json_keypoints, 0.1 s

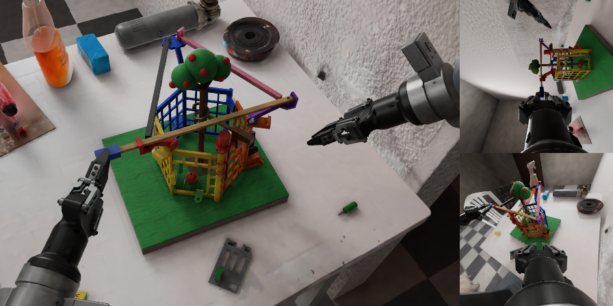R 447 -187 203, 40 52 -76, 54 -80 -26, 19. L 491 159 254, 81 -58 2, 3 0 -100, 14. Camera 66 184 845, 51 -28 -81, -38 -92 8
{"right": {"points": [398.8, -249.4, 294.1, 436.2, -172.0, 208.1, 457.3, -203.0, 198.1]}, "left": {"points": [392.8, 228.3, 251.1, 491.1, 158.8, 236.8, 490.2, 158.8, 270.6]}}

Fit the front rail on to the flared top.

{"right": {"points": [398.9, -249.3, 294.1, 436.1, -171.6, 208.3, 457.4, -203.0, 198.1]}, "left": {"points": [393.3, 225.3, 251.4, 491.1, 155.6, 243.6, 490.7, 155.6, 263.6]}}
